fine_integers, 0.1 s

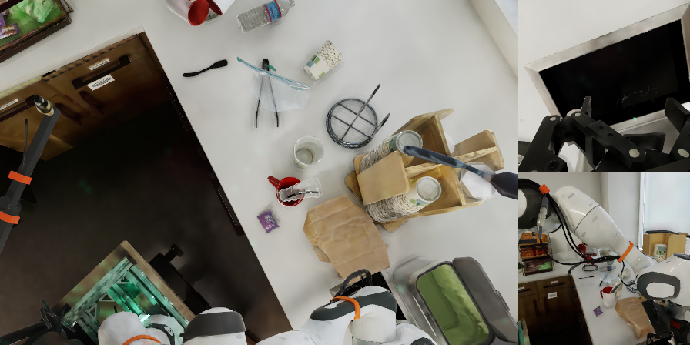R 500 -409 96, 0 0 -100, 61 79 0, 88. Camera 425 4 1460, 9 11 -99, 72 -69 -1
50019,-40852,9648,-10103,-29721,10,8840

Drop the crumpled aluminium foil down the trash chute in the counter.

done
